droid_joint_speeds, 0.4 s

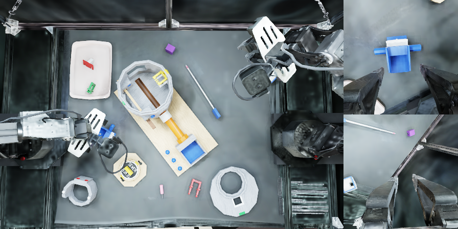R joints -39 -20 14 1 67 -85, 221 -190 297, 29 37 -88, 61 64 47, 24. L joints 8 -15 53 -4 48 41, 24 249 57, -5 -5 -100, -86 51 2, 61. Camera 7 6 846, 10 -2 -99, 0 -100 2

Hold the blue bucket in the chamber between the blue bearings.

[-0.13, 1.02, -0.55, -0.08, 0.42, 0.94, 0.47, -0.03, 0.01, -0.02, 0.03, 0.01, -0.09, 0.00]
